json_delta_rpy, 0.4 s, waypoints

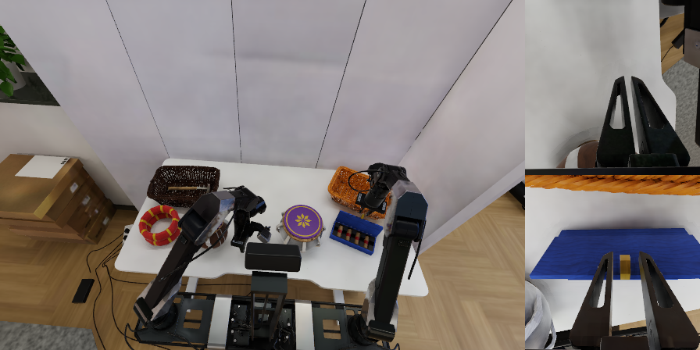R 394 -390 120, 4 -2 -100, -39 -92 0, 23. L 229 89 65, -35 -3 -94, -92 23 33, 8. Camera -130 13 928, 65 2 -76, 6 -100 2

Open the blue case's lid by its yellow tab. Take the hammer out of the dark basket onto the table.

{"right": {"position": {"x": -0.6, "y": 14.9, "z": 48.1}, "rotation": {"roll": 0.6, "pitch": -1.4, "yaw": 8.9}, "grip": 0.19}, "left": {"position": {"x": 96.6, "y": 16.1, "z": 54.9}, "rotation": {"roll": 0.8, "pitch": -16.3, "yaw": -28.7}, "grip": 0.10}}
